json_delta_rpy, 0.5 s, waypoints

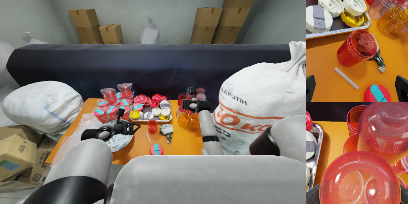R 601 -193 173, 74 0 -67, -1 -100 -1, 69. L 418 182 172, 52 -68 -51, -47 -73 50, 90. Base. Camera 63 60 721, 72 1 -70, 0 -100 -1

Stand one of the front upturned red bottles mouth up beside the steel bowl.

{"right": {"position": {"x": -2.1, "y": -0.5, "z": 27.8}, "rotation": {"roll": 2.4, "pitch": -1.5, "yaw": 0.3}, "grip": 0.60}, "left": {"position": {"x": 16.9, "y": -81.8, "z": 14.2}, "rotation": {"roll": -16.9, "pitch": -1.5, "yaw": -1.9}, "grip": 0.99}}
